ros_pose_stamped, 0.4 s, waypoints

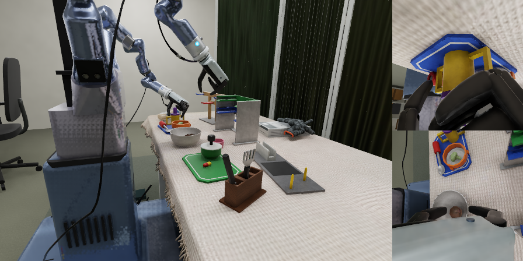R 366 -12 204, -26 50 -83, 94 -5 -33, 33, tips -11 70 132, -10 125 138, -16 85 83, -34 84 78, -53 89 76. L 302 297 53, -41 -58 -70, 82 -57 0, 63, tips 21 54 129, 23 136 137, 23 85 77, 39 86 69, 57 92 62. Camera 102 -782 286, 27 92 -28, 96 -28 0
right_pose: {position: {x: 0.3663, y: -0.0120, z: 0.2037}, orientation: {x: -0.721, y: -0.627, z: -0.069, w: 0.286}}
right_gripper: {position: 0.0332}
right_thumb: {thumb_x: -0.0109, thumb_y: 0.0701, thumb_z: 0.1318}
right_index: {index_x: -0.0098, index_y: 0.1254, index_z: 0.1382}
right_middle: {middle_x: -0.0164, middle_y: 0.0848, middle_z: 0.0832}
right_ring: {ring_x: -0.0342, ring_y: 0.0839, ring_z: 0.0783}
right_little: {little_x: -0.0534, little_y: 0.0892, little_z: 0.0756}
left_pose: {position: {x: 0.3021, y: 0.2966, z: 0.0529}, orientation: {x: 0.818, y: 0.426, z: -0.345, w: 0.177}}
left_gripper: {position: 0.0635}
left_thumb: {thumb_x: 0.0207, thumb_y: 0.0541, thumb_z: 0.1293}
left_index: {index_x: 0.0230, index_y: 0.1358, index_z: 0.1367}
left_middle: {middle_x: 0.0226, middle_y: 0.0850, middle_z: 0.0773}
left_ring: {ring_x: 0.0391, ring_y: 0.0863, ring_z: 0.0691}
left_little: {little_x: 0.0566, little_y: 0.0924, little_z: 0.0624}

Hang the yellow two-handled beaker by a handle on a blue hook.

right_pose: {position: {x: 0.3661, y: -0.0119, z: 0.2037}, orientation: {x: -0.721, y: -0.628, z: -0.069, w: 0.286}}
right_gripper: {position: 0.0391}
right_thumb: {thumb_x: -0.0109, thumb_y: 0.0706, thumb_z: 0.1317}
right_index: {index_x: -0.0098, index_y: 0.1253, index_z: 0.1382}
left_pose: {position: {x: 0.3001, y: 0.2915, z: 0.0484}, orientation: {x: 0.816, y: 0.429, z: -0.344, w: 0.179}}
left_gripper: {position: 0.0211}
left_thumb: {thumb_x: 0.0207, thumb_y: 0.0624, thumb_z: 0.1287}
left_index: {index_x: 0.0236, index_y: 0.1276, index_z: 0.1355}
